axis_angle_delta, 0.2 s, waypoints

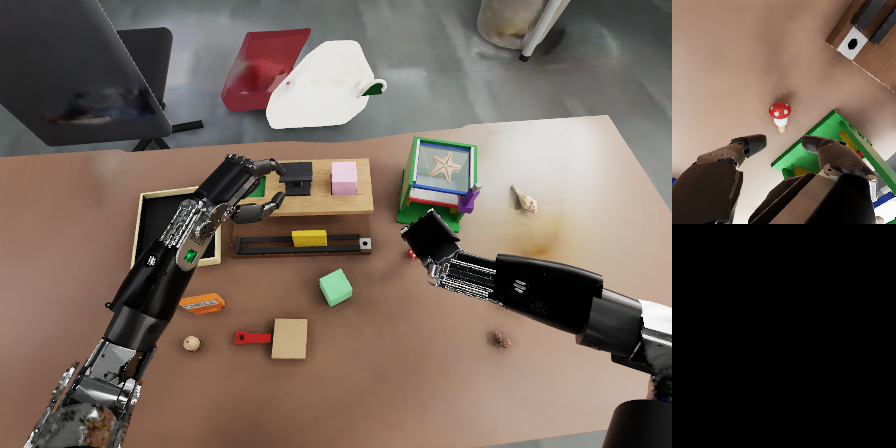R 380 -218 58, 37 -17 -91, 86 44 27, 33, tips 15 22 149, 1 76 146, -6 34 79, -21 38 75, -39 42 75. L 490 33 158, 41 -78 -47, 62 -14 77, 31, tips -46 19 139, -33 72 136, -20 31 71, -5 35 68, 12 40 69. Camera 134 -23 667, 46 -6 -89, -12 -99 0

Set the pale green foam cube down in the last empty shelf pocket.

right position: 0.0 0.0 -0.1; rotation: 0.21 0.87 -0.45 0.8; gripper: 3.9; thumb: 0.0 0.1 0.0; index: 0.0 -0.1 0.0; middle: 0.0 0.0 0.0
left position: -12.6 -1.9 -4.6; rotation: -0.23 0.84 0.48 35.4; gripper: 7.1; thumb: 0.0 -1.7 0.2; index: -0.1 1.5 0.1; little: 0.0 0.0 0.0
